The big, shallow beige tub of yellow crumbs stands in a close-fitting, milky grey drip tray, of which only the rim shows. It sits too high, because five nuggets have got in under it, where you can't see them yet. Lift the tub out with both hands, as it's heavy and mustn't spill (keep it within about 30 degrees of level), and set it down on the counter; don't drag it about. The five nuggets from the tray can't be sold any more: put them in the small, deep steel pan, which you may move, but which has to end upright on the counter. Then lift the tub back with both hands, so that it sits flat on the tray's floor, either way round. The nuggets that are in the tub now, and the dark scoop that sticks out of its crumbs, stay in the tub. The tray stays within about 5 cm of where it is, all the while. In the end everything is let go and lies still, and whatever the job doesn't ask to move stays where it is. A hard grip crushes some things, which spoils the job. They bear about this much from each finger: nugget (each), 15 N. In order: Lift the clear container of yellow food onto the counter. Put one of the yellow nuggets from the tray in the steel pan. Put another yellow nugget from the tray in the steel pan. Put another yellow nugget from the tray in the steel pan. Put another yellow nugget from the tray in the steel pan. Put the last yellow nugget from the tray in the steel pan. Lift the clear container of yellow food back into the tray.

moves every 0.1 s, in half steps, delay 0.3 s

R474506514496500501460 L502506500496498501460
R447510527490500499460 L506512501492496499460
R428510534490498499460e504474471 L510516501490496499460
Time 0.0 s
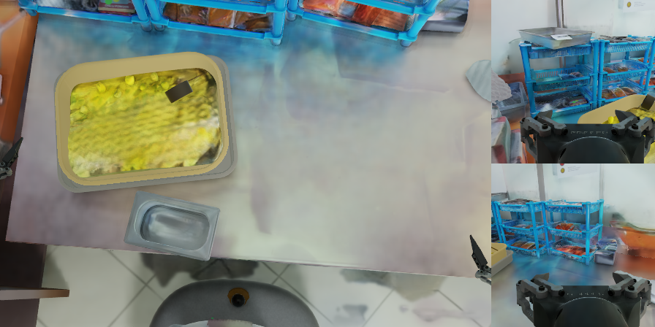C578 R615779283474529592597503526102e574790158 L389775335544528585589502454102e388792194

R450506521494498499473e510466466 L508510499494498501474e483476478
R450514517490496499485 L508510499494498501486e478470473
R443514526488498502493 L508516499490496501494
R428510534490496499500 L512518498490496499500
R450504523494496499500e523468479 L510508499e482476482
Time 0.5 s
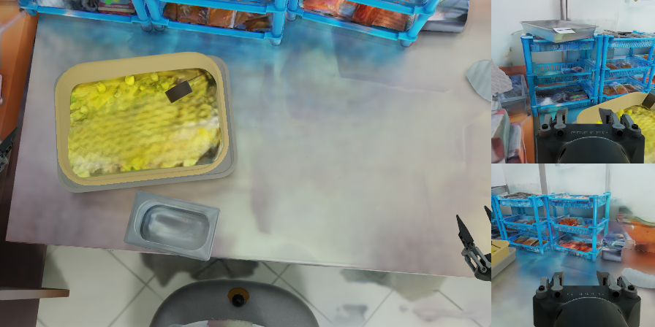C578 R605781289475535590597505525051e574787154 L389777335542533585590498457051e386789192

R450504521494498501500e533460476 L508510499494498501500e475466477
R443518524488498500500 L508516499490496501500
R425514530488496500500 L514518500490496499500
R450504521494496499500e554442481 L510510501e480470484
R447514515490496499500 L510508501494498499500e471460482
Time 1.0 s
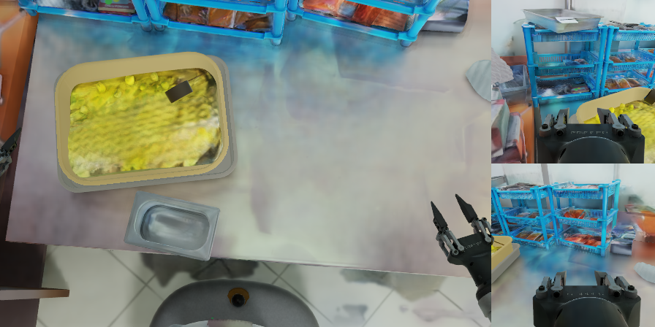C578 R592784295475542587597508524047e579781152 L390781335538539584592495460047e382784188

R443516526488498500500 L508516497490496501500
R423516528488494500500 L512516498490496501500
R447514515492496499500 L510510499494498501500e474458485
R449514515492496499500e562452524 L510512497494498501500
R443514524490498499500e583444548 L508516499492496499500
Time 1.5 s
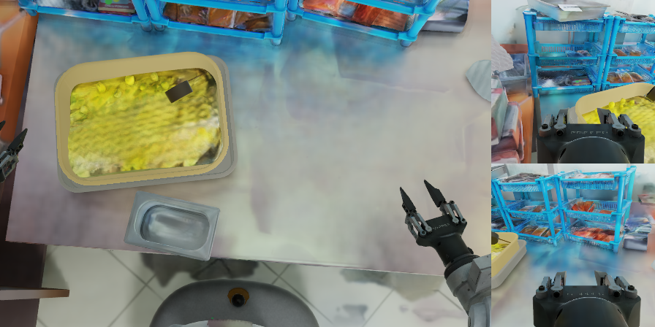C578 R579786302475548584597510524047e594769152 L392784335535544582593492464047e378778186

R425516526488496500500 L512516500490496499500e469450494
R448510517492496499500 L508512499492498501500e469448494
R450506519494496499500e563454562 L508510497494498501500
R443512526490498499500e583432592 L506512499492496499500
R427518526488494500500 L512514498490496499500e474458503
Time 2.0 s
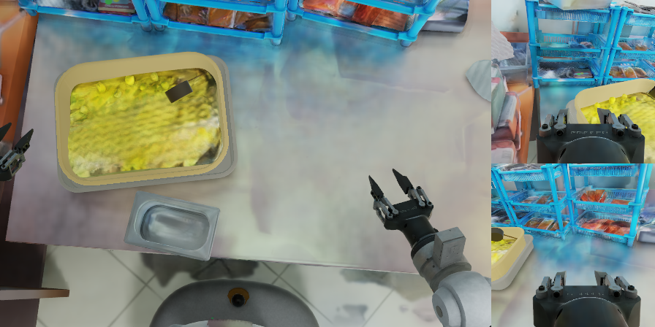C578 R566789308474555579596512524047e612757163 L394787336533550580594489468047e372768184

R452508516494496499500 L508512499494498501500e476456501
R456510518492498497500e551408600 L508510499494498501500
R443512526490498499500e556352650 L506514499492496501500
R435516529489494495500 L512514498492496499500e479466511
R458516516492496497500 L510510499494498499500e478456505
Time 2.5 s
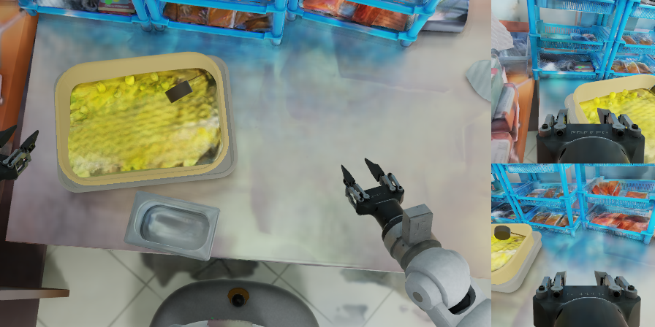C578 R553791314473560575596514523047e628743184 L395791336530555578595487473047e367760184

R460514517492498497500e487390621 L506508499494498501500
R447514527490500499500e468382645 L506512499492496501500
R442514534489496493500 L512516498490496499500e480464517
R460510521494498497500 L510510501494500499500e477452513
R461508523496498499500 L506510499494500501500
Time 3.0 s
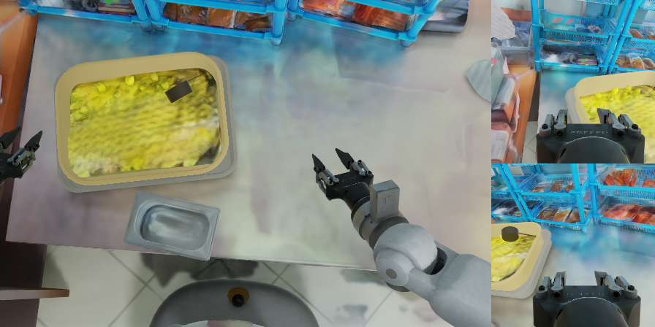C578 R539793320472566570596517522047e633712218 L396794336527560575596485477047e363753186

R447516527490500499500 L504514499492496501500
R436512537490498499500 L506516499490494501500e482462520
R457506526494498499500 L510508499494498499500e482452516
R461510525494498499500 L508508499494498501500
R447516529492500499500 L506514499492496499500
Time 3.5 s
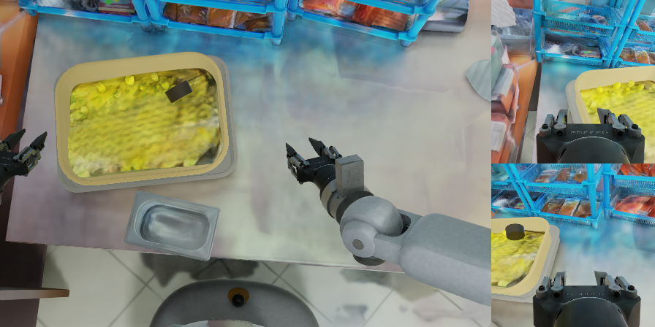C578 R526797326472572563596518522047e622698245 L397797336525565572597483482047e359747190

R436516537492500499500 L512516498490496499500e485464526
R459510524494498501500 L508510499494498501500e486456520
R461512525494498501500 L506508501494498501500
R449520529490500499500 L506514499492496499500
R440518532490500499500 L506514499492496501500
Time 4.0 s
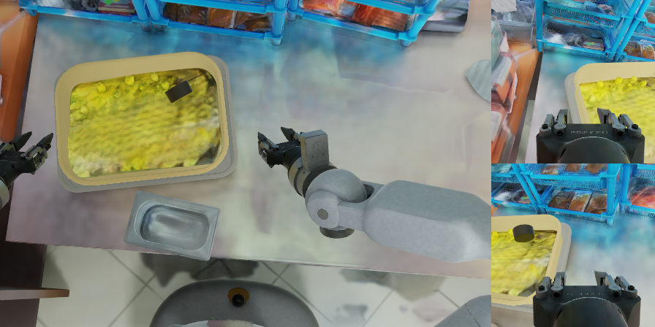C578 R513800332472577558596519521047e610695263 L399800336523570568597481486047e356738195

R459512525 L504512498494498501500e491464521
R466512520e476520529 L506508499496500501500e490458519
R468514518496500501500e479524527 L506508499
R468512516 L502506500498498500500
R476508515 L502506500
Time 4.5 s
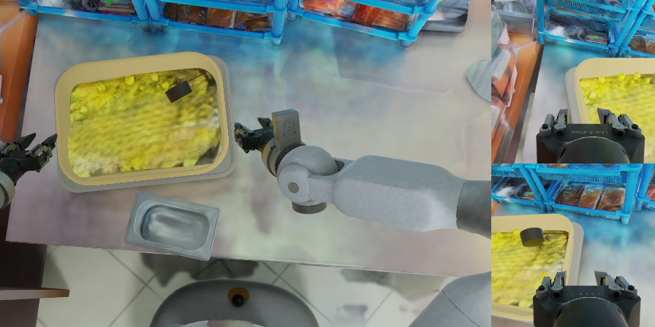C578 R502803338472580552596520520047e600696274 L400803336521573565598480490047e354733200

R481508511 L504506499
R485506508 L504506499
R487504508 L502504500e497488508
R489504506e497520508 L502504500e497486508
R491504507498500500500e499522508 L502502500498500498500
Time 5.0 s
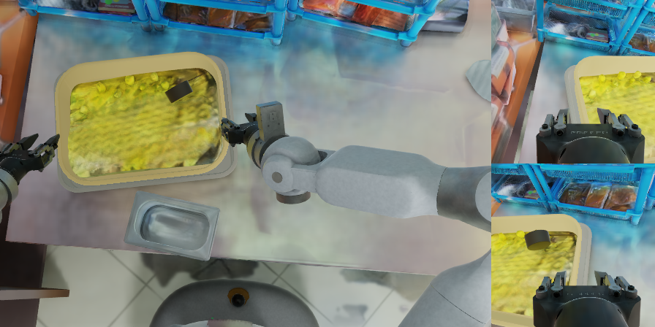C578 R496806341472581551596521520047e596699279 L401805336521574564598480491047e353730202

R491506505 L504502499
R491504507
R490504503
R496502502
hold
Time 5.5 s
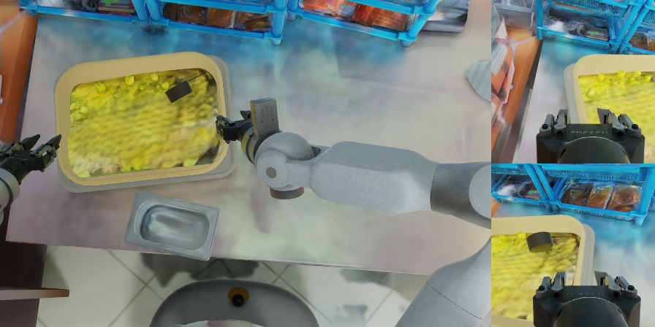C578 R494807342472582550596521520047e594702281 L401805336521575563598480491047e353728203

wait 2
R494518513 L504516514
R491532521 L505528524
R491536521 L503530522498498502500
R498522512 L500518512
R497516510 L504514512
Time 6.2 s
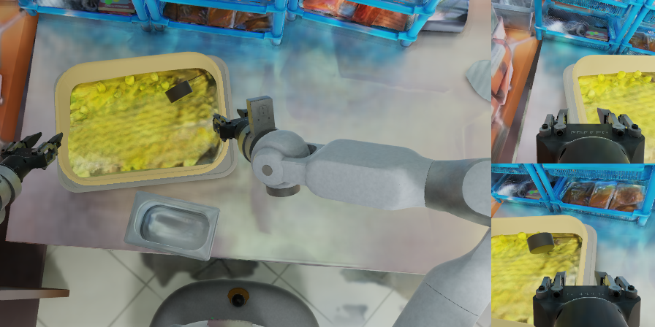C578 R492809344471581550596521520047e593703282 L402807338522574563597479491047e352728205

R495518511 L502516512
R495520511 L499516510
R497516508e497520506 L499514508
R499512506e501518504 L501512508
R499510504 L501510506
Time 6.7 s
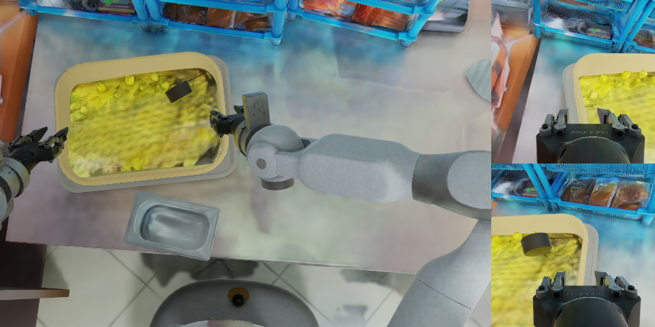C578 R490814347471582550596521520047e590707285 L403812342520575563598480492047e351728212

R499508508 L501508506e501508504
R497510506 L501508506
R497510504 L501508506
R498506502 L499506504
hold
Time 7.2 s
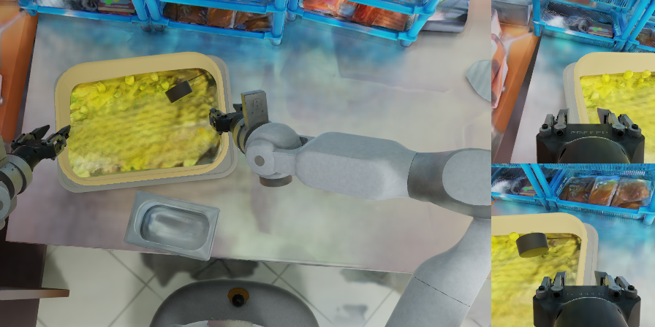C578 R490817349472582550596521520047e589710286 L404814343520575563598480492047e351728215

hold
hold
R500502500498500498460 L500500500502500500460
R500502500498500498460 L500500500502500500460
R500500502500500500465 L500500500500500500465
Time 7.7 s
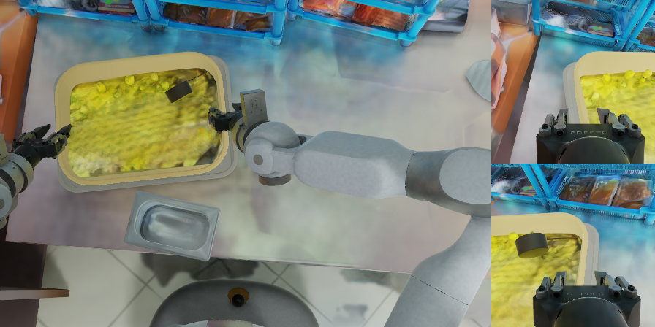C578 R490818350472582550596521520047e588710287 L404815344520575563598480492047e351728216

R500498500500500500484 L500498500500500500485
R498498500500500500488 L500500500500500500488
R498498500500500500488 L500500500500500500488
R498498500500500500488 L500500500500500500488
hold
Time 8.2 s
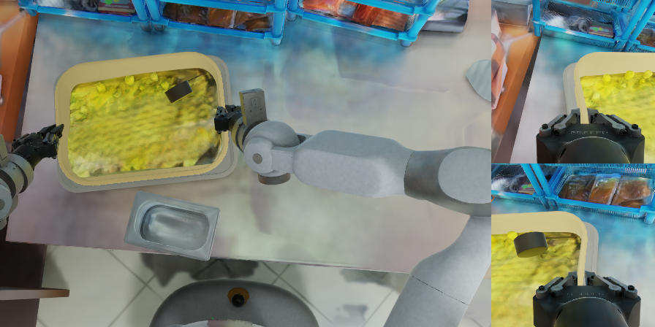C578 R490818350472582550596521519013e588710287 L403815344520575563598480492013e351728216

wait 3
R500472500 L500472500
R500444500 L500444500
R507430507 L509428509
R516436512 L520432514
R536458510 L538454511
R548472512e548500470 L550468512
R564486512e556508463 L567478516
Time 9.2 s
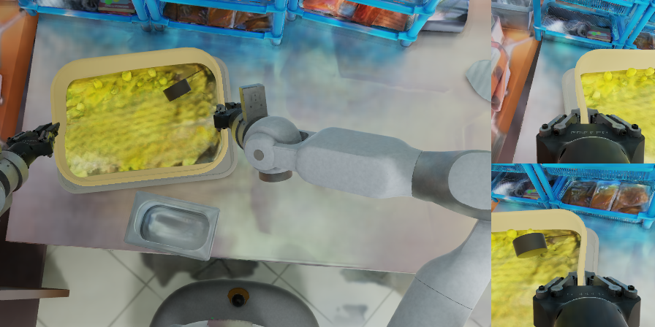C578 R490810349472583549596521520013e591706284 L404807343520576562598481493013e351729214

R572492509 L575484517504504499490
R578498508500504502490 L580488514
R551496505 L554490509
R551496505 L554490509
R561494504502502500490 L564492510
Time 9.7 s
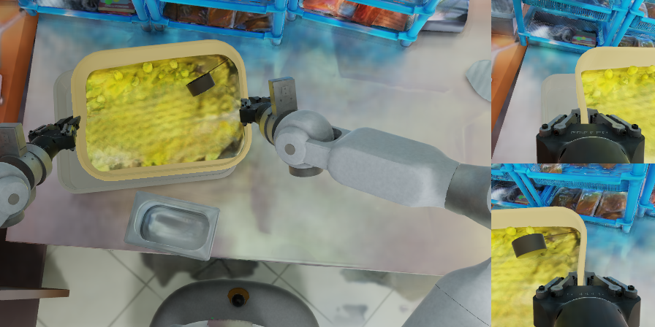C578 R504806350472583549596521520013e601705276 L418803345520576562598481492013e351728222

R579498506 L584492509502506500490
R555500503 L559494504
R555498501500504502490 L557494503
R564498498 L567496501
R578500498 L583494499
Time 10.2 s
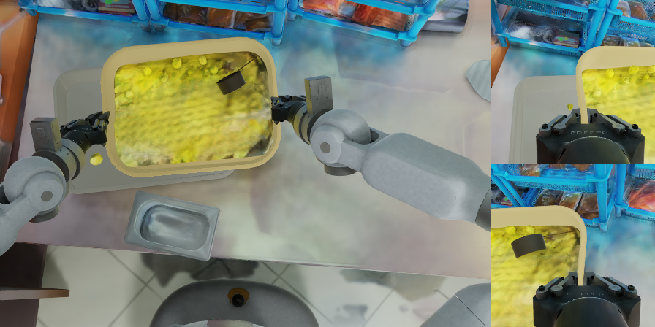C578 R519806351473583549596521518012e611705267 L432803347520576562598481491012e352725236

R552498499 L556494499502504498490
R552498497502504500490 L556494499
R564496494 L566494497
R578498492 L582492495502506500490
R552498497 L556492497
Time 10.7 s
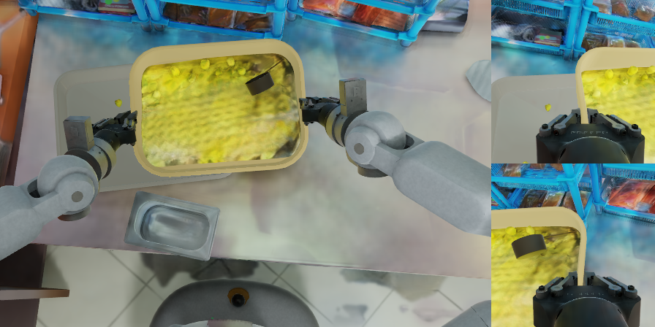C578 R533806350473582550596522517012e619706258 L446803347521576562598481490012e356723250

R552496497500504500490 L556492497
R564496494 L568494495
R578498492502506502490 L584492493502504498490
R552496497 L558492495
R552496495e510490466 L556492495502504498490
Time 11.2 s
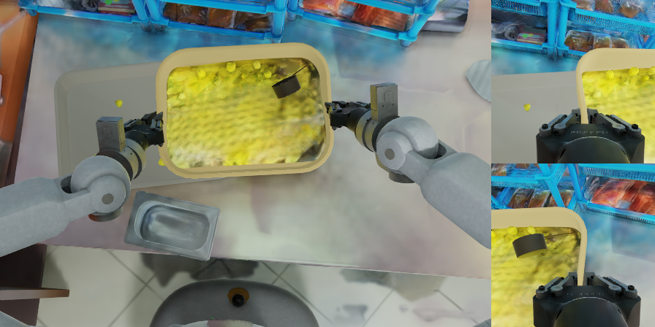C578 R548806347474583550596521516013e625708247 L461803346521576562598482489012e362721264

R561494492e513490458 L566492494
R577496490502504500490 L582492491502504498490e557482565
R550494496 L556492497e540482541
R548494494 L552492499502504498490
R557492491502502502490 L562494498
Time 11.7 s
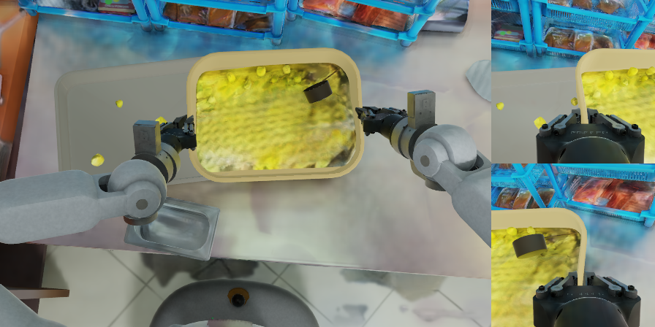C578 R564807344474583550597521514013e629708236 L476803344522576561597482487012e372720278

R573496489e510500454 L580492494
R550494496e503490473 L554492497
R550494496502504502490 L554492499502504498490
R560494492 L564492498e561484538
R573498489 L578492496e576482545
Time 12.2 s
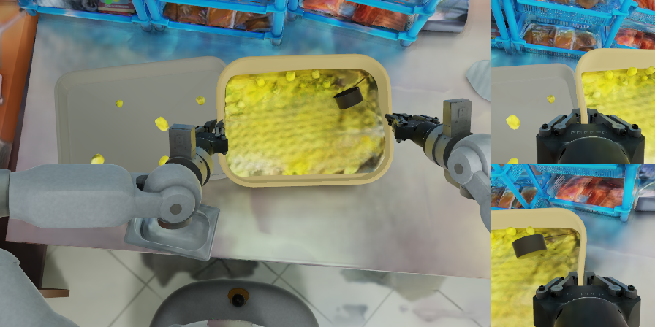C578 R578807341475583551597521512012e632711225 L491803342523576560597482485012e386719291

R565506492500504502490e502504471 L570500499
R558518493e500496484 L563512502504502498490
R544534496 L549530502
R532542500 L537538503
R516532498 L522526501e534494512
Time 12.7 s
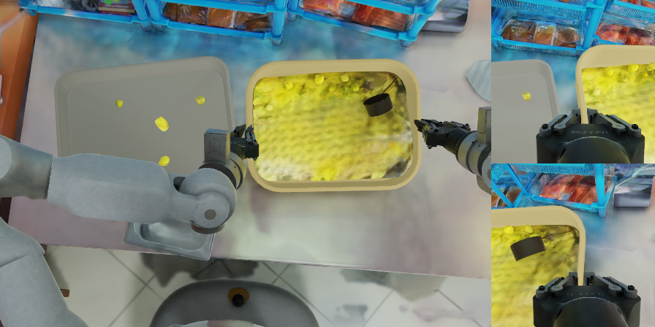C578 R593809337476583551597522511012e634712218 L506805339524577560597482484012e401718300

R506528499 L513522504e527484509
R501528506e493480525 L507520511
R500532500e494478529 L507524507
R499530494 L506522501
R499524496 L506518501500500498491e517490506
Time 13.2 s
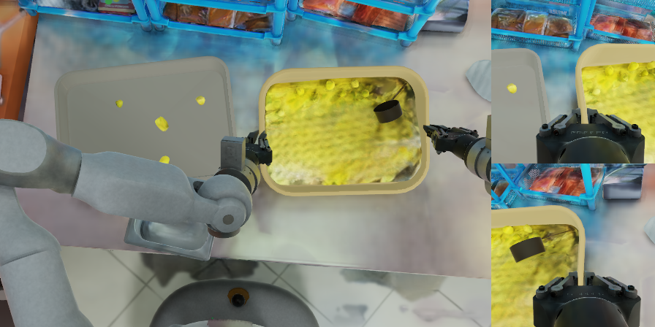C578 R599817337476582552597522510012e633712219 L512814339525576560597482483012e410719304

R498518500 L506514501500500498492e519484506
R498516498500500500493 L506508503502502500495
R500500500 L500500500
R500500500500500500500 L500500500
hold
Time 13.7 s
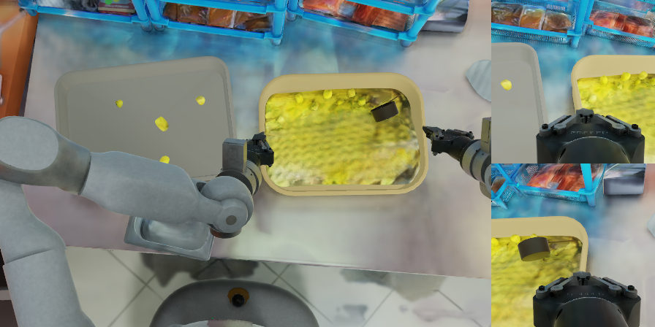C578 R599822338476582552597522511000e632710224 L513819339526575560597481483000e413719305

R500504498
R501506496
R501506496
R502504498
hold
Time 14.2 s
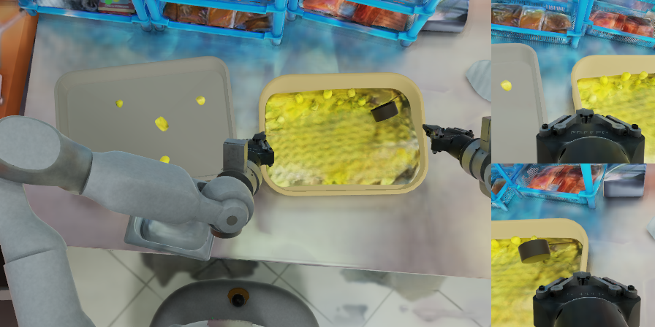C578 R599822339476581553597522511000e632710224 L513819339526575560597481482000e414719305

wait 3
R504494487500500500540 L492480485500506502540
R507484479498500500540 L484460468501514504540
R505478475498500500539 L480462470499526510532
R503474477500500500519 L482478482500534514513
R503478475500500502507 L478488503502536514500
R503478477e501506462 L477494509500538514500
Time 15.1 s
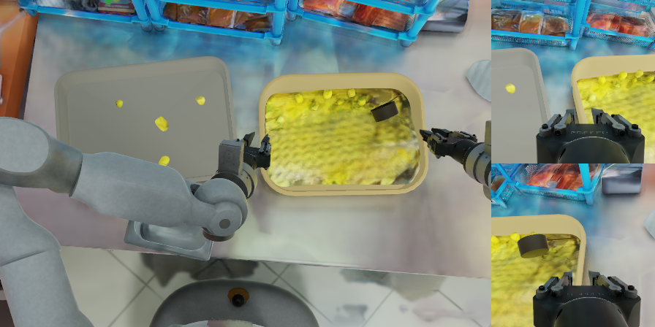C578 R600821335476582552597522510033e633711220 L511814336528576559596484476033e410715303

R500484488e498488484 L474498515500536516500
R498492496 L475498523502534516500
R496496501 L477500523502534514500
R496498501 L477500525502534514500
R496498501e494468517 L475502525502534516500
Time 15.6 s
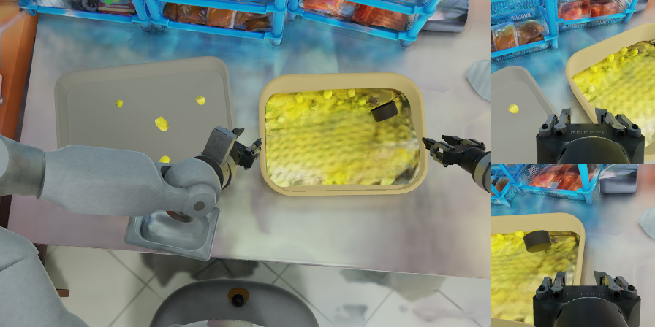C578 R602817331476582552597522510046e634712212 L507812336535580548583496445040e400705297

Re493460521 L475500525502534516500
R504500498 L473500524502534516500
L473500526502534516500
L473502526500534516500
Re491462521 L475502525500532516500e532456498
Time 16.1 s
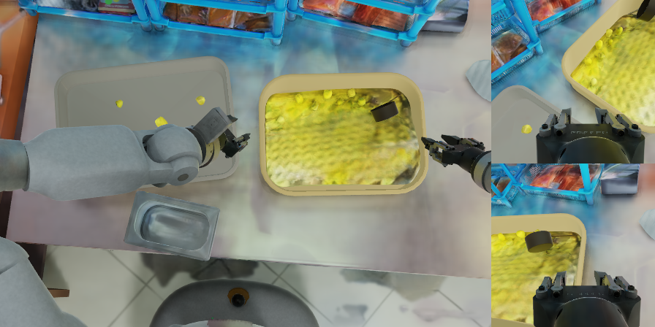C578 R601816331476582551597522511046e633708214 L503813340539585536560507420040e398698294

Re489456526 L475500527502532514500e542450499
R506500497 L475498527502534516500
L471502528502534516500
L475500525502534516500
Re490470519 L473500526502534516500e543474505
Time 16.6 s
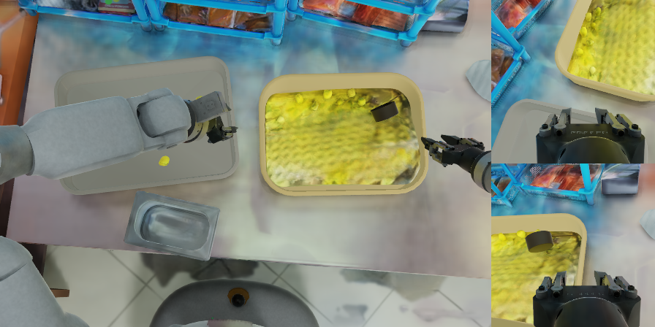C578 R601816331475582551597522511046e632704216 L498814344537590524529513405040e404689293

Re489468522 L477498525502534514500e545478504
L473500528502534516500
L473500528502534516500
L477500527502534516500
L475502525502534516500
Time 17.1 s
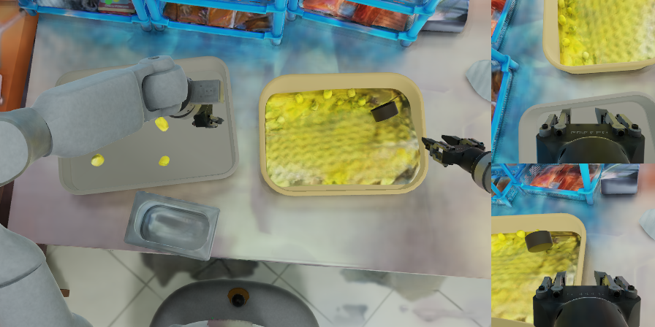C578 R601816330476582551597522511046e631701218 L492815348530594513494516401040e413684294

Re494482513 L477504523502536514500e522512511
Re494482513 L475504523502534516500e518516512
L479506523500534514500
L484506520500536514500
L479512523502534516500
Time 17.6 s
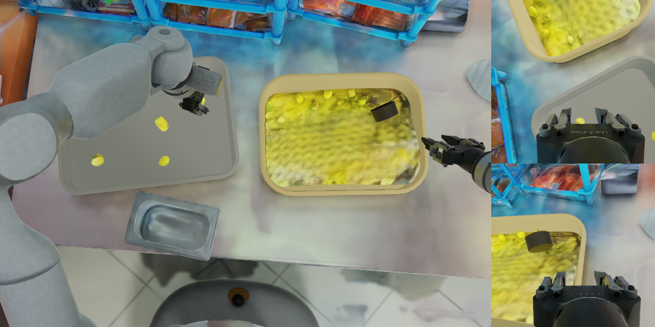C578 R601816330475582552597522511046e630699219 L486816352520598506460514409040e422684297

L480516521502534516500e516526514
L482520516502534516500e510532517
L489518511500532512500
L495510507499520508500
Re495490509 L495510507501510504500
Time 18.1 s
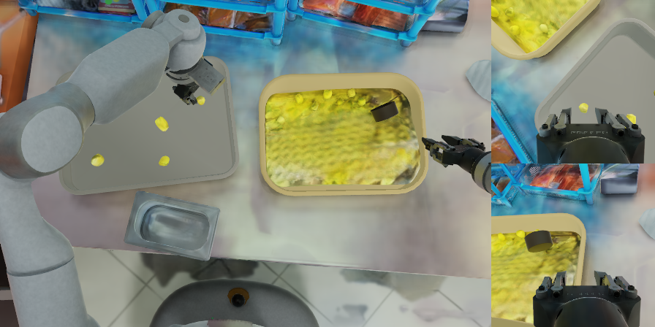C578 R602816330476582552597522511046e630698220 L480819356507600502431507428040e428688300

Re495490509 L493514505501508504500e487522508
L494516503501506504500e483526508
L500512500500504502500
L498508502500504502500
L496510502500506502500
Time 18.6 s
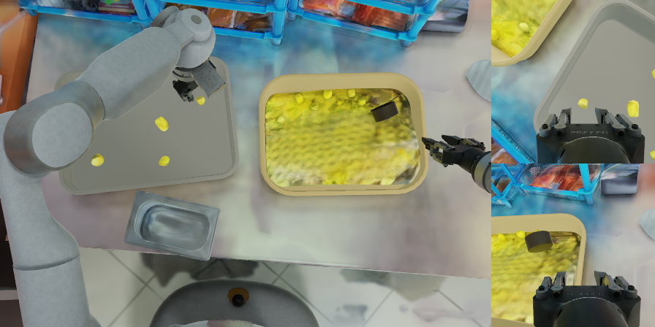C578 R602816331476582552597522511046e629697221 L479823358501600502420502440040e430693302

L496510502501506504500e489520506
L496508502e485522506
hold
hold
hold
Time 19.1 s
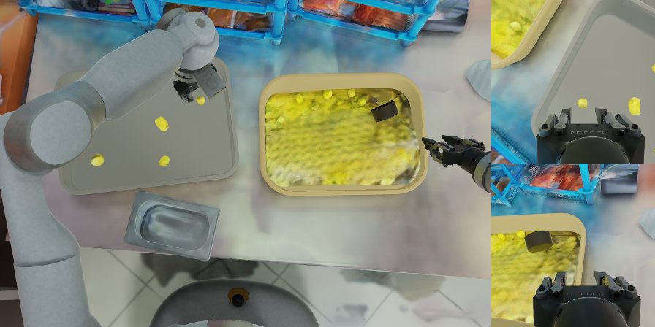C578 R602816330476582552597522511046e629697221 L478826358499600502417500444040e429697303

hold
hold
hold
hold
L500514498
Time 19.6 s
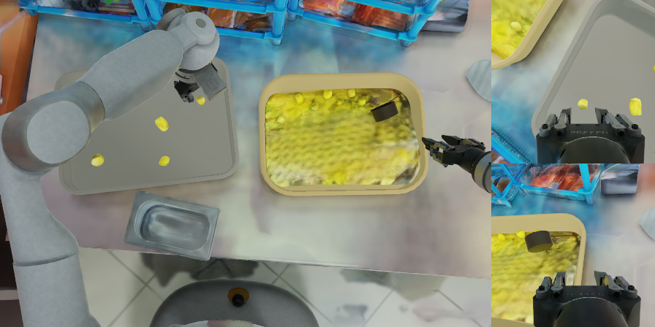C578 R602816330476582552597522511046e629697221 L478826358499600502417500444040e428699304

L500528498
L500530498
L498524500e489526506
L498518502e485524506
L502516498
L502514498
L502516500
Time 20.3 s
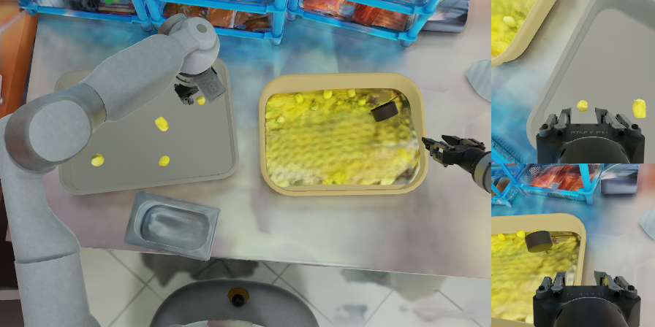C578 R602816330476582552597522511046e629697221 L478831358499600502417500444040e428702305

L502516500
L500510500e490516501
Le488512502
hold
hold
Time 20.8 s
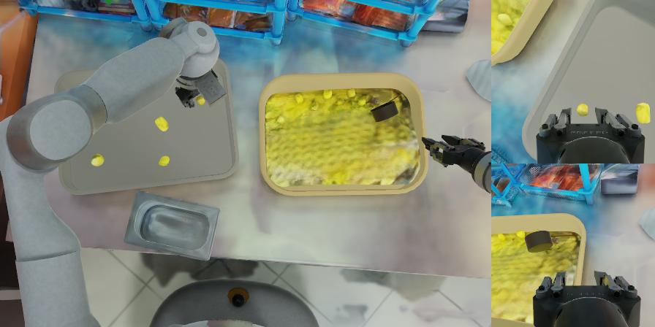C578 R602816330476582552597522511046e629697221 L478835358499600502417500444040e427706306

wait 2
L502500500500500500495
L502500500500500500495
L500500500500500500494
L500500500500500500494
L500500500500500500494
